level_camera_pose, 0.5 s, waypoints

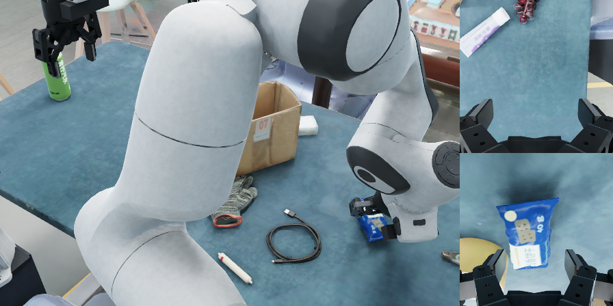R 297 741 708, -7 84 53, -99 -1 -12, 60. L -317 503 886, -3 100 -3, -56 -4 -83, 85. Camera 796, 0 64 77, 100 0 0
R574685427493584553401499488060 L421626472497600497444496417085

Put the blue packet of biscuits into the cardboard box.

R575693429493585553401500488060
